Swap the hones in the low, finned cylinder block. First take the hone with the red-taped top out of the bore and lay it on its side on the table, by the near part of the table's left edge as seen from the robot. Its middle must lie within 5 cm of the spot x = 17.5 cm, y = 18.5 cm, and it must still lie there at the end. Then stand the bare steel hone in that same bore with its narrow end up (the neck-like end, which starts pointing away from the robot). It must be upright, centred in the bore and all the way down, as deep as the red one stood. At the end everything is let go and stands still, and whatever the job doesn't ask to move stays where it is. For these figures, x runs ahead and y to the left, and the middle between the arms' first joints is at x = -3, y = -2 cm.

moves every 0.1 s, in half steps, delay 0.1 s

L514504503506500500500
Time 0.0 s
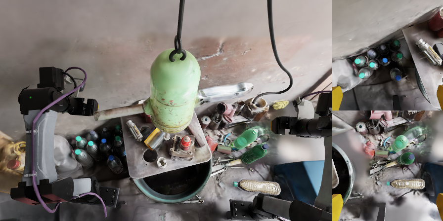C558 R621660331504588546600500492093 L421658352505588548600500491093

L528508509510500500500
L552520501514502497500
L566520495520504495500
L564516493522502495500
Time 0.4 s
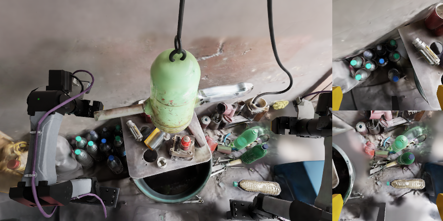C558 R621660331504588546600500492093 L427663352507588548599499487093

L564512491524502495500
L564516493524500493500
L568522489524500493500
L544508498520496493500
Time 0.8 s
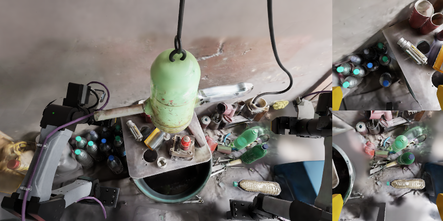C558 R621660331504588546600500492093 L439669348512584552598498480093

L544504498522496493500
L550508496524496491500
L565522481524500491500
L544508490522496491500
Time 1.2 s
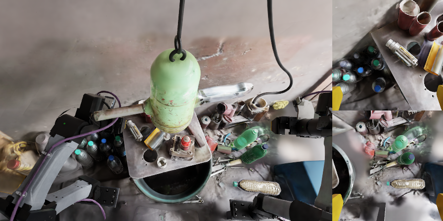C558 R621660331504588546600500492093 L448674345516581556597498475093

L542502494523492489500
L548504494525492487500
L565516481527498485500
L544506490523494487500
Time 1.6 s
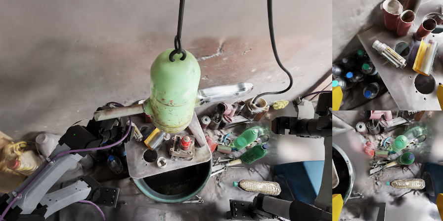C558 R621660331504588546600500492093 L458679340520577561596498470093

L542500494525492485500
L550498494527492483500
L565508481527496481500
L548500490523492483500
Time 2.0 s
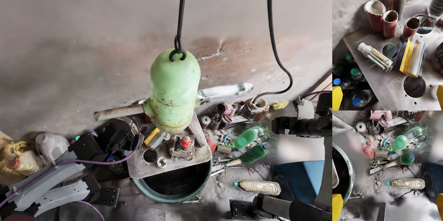C558 R621660331504588546600500492093 L467684335525571566594498466093

L546496494523490481495
L554498491525490479495
L567512481525494481500
L553510487521492483500
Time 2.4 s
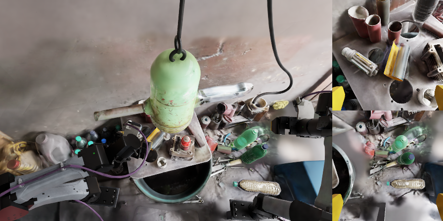C558 R621660331504588546600500492093 L476687330531564570593496462089

L552506493521490481500
L558502493525490479500
L571512482525494479500
L556508489521492483500
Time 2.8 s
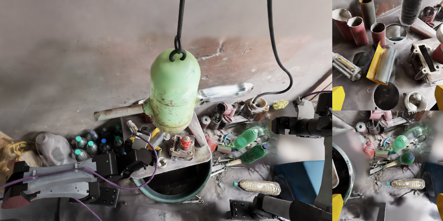C558 R621660331504588546600500492093 L486691326536556574591495460089

L556504491521490481500
L562500493523488479500
L573512484525490481500
L552508491521490485500
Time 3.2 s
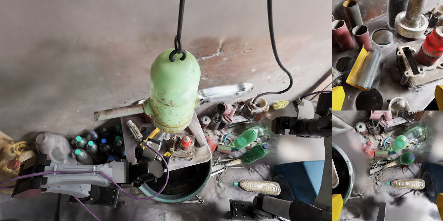C558 R621660331504588546600500492093 L497696322538549578591495458089

L552504497521488483500
L558502501523488483500
L574512496525488485500
L558498497521492487500
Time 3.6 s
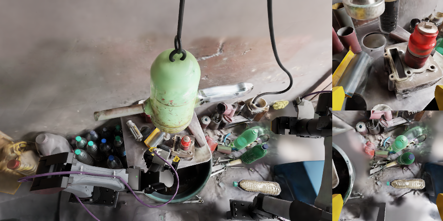C558 R621660331504588546600500492093 L506702320538541583591498459089

L564482503521490483500
L565472509521490483500
L568484507519490487500
L556492505518492493500
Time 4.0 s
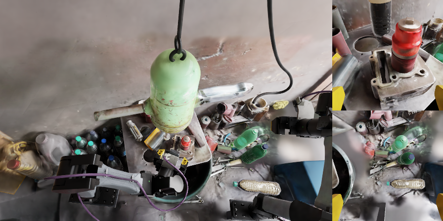C558 R621660331504588546600500492093 L515706320537534587592498461089

L542486504516492493500
L536484504514492493500
L530486505512492493500
L528490503510494496500
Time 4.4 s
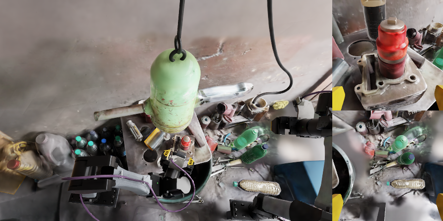C558 R621660331504588546600500492093 L521707321536529589593499463089

L524492503508494498500
L522492503508494498500
L522492503508494500500
L522496503508494500500
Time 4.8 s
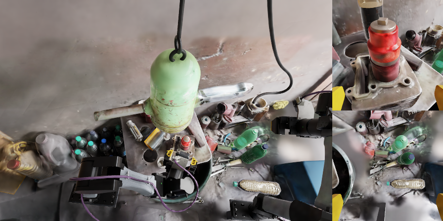C558 R621660331504588546600500492093 L524708321535528590593499464089

L516494503508496500500
L512492503506496500500
L506488502506496498500
L506488502506496500500
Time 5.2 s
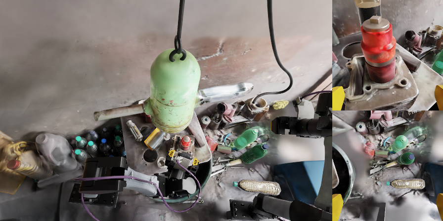C558 R621660331504588546600500492093 L526709321534527590593500464089

L506488502506496500500
L504490502506496500500
L504492502
L502496500
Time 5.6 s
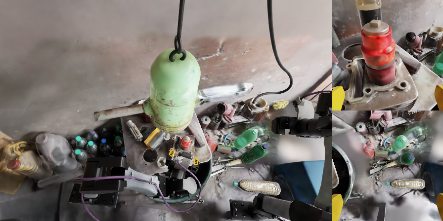C558 R621660331504588546600500492093 L526708322534525591594500465089

hold
hold
hold
hold
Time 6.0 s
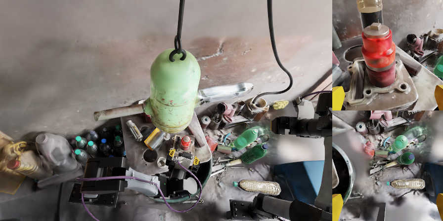C558 R621660331504588546600500492093 L526708322533524591594500466089

hold
L503504512498498500493
L503504522498494500493
L504510544500488500491
L503516560500484502495
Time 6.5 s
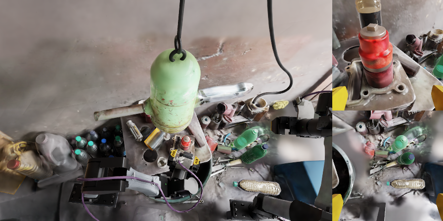C558 R621660331504588546600500492093 L528708322533524591594500467081

L498520572500482504492
L497516570500482502494
L496508548500488500500
L500506538500490500500
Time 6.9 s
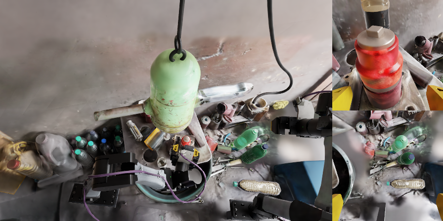C558 R621660331504588546600500492093 L529711331524524594597501475072

L498506534500492500500
L498506532498492500494
L493506528498492502494
L495504520498494502490
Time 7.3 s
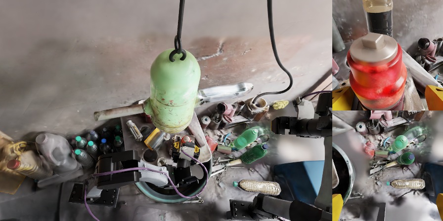C558 R621660331504588546600500492093 L530711335522524595598500478068

L493508514498496504493
L489512513
L493510510
L493510510
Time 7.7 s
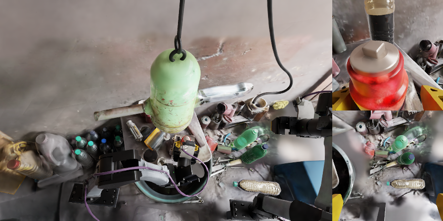C558 R621660331504588546600500492093 L530710336520523595598500479060

L493510510
L494510508498500502492
L496510504498500502492
L498508500
L500506498
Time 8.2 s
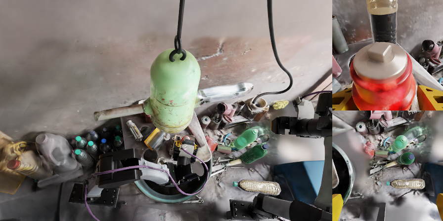C558 R621660331504588546600500492093 L529711337519523595598501481052

L500504498
hold
L500504500498502500460
L500502500498500500460
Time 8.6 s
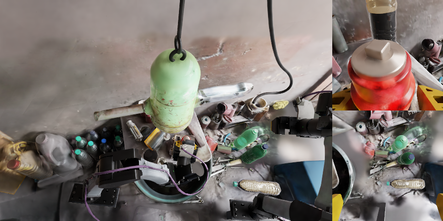C558 R621660331504588546600500492093 L529711338519524595598501481049

L502504498498502500460
L502504498498502500460
L502504498498502500460
L502496498
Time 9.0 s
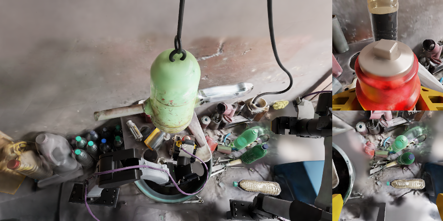C558 R621660331504588546600500492093 L529711338518523596598501481046

L502490498
L500480498500502498490
L502468498
L502464500
L502458500
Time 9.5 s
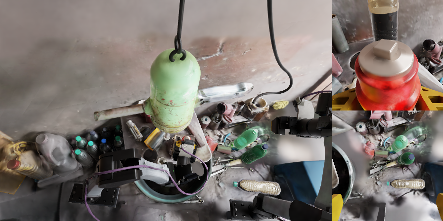C558 R621660331504588546600500492093 L529711338518524595598501481046

L502460498
L502460498
L502460498
L502460498
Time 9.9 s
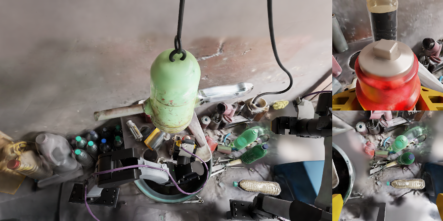C558 R621660331504588546600500492093 L529711338519525595598501480046

L502460498
L502460498
L502460498504498494490
L502462500506496494490
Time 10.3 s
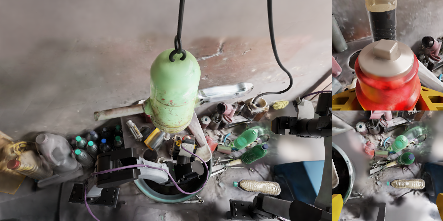C558 R621660331504588546600500492093 L529711338520527594598502479046

L500462502508494492490
L500464502508494492490
L500464502508494492490
L500464502508494492490
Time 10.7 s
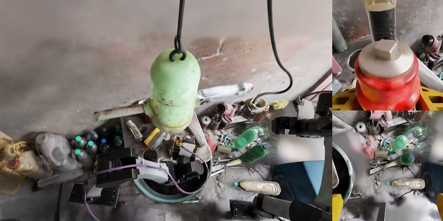C558 R621660331504588546600500492093 L529711338520528594598503478046

L500466504507494490490
L500468504507494490490
L502472504507494490490
L502478504506494490490
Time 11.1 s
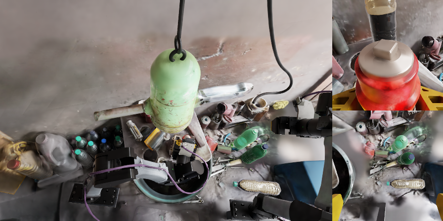C558 R621660331504588546600500492093 L528709338520527594598504479046

L502484504504496490490
L502490504502496490490
L502492504502498492490
L504494504500498492490
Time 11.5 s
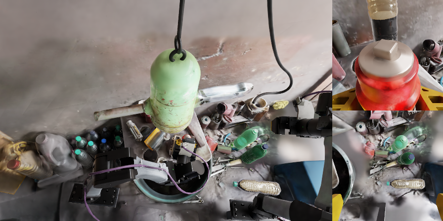C558 R621660331504588546600500492093 L528707338518525595598504480046

L502494504500498492490
L502496502500500494490
L504496502
L504496502
L504496500
L504498500
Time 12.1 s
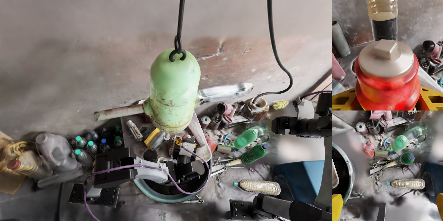C558 R621660331504588546600500492093 L528707338519524595598503480046

hold
hold
hold
hold
L502492500
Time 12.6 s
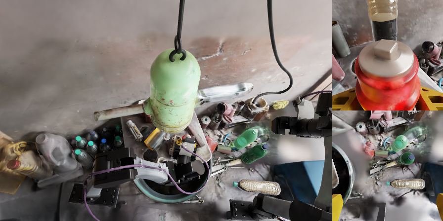C558 R621660331504588546600500492093 L529707338519524595598502480046

L500486498498500502490
L498468498
L498452500
L498440500
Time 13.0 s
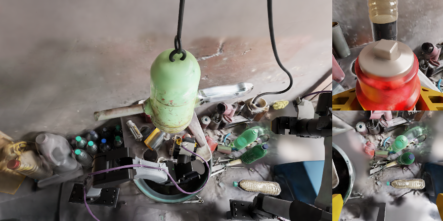C558 R621660331504588546600500492093 L529704338519524595598501481046

L498438498498502506490
L502444490496504506490
L501450482496506508490
L502464466494510510490
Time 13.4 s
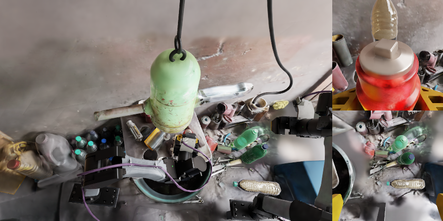C558 R621660331504588546600500492093 L529693338519522596598497481046

L498480450493514516490
L491510430483520521490
L484534421473522521490
L474552415461522520490
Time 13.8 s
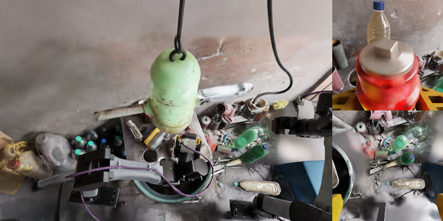C558 R621660331504588546600500492093 L530684331525523594597490477046

L468564411451520518490
L469562433459516522490
L455570436455510522490
L441576435453508524490
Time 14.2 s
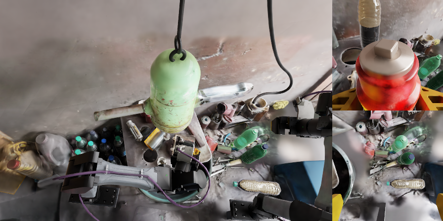C558 R621660331504588546600500492093 L528686320534537586594482470046

L443568447461506526490
L433570443457502526490
L419578446453498526490
L426574460463498528490
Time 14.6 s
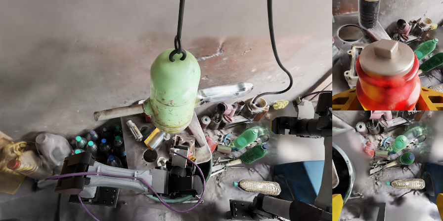C558 R621660331504588546600500492093 L524690312537552577593474473046

L412580460459494530490
L398592463456492532490
L380608464450488537490
L393602473460492542490
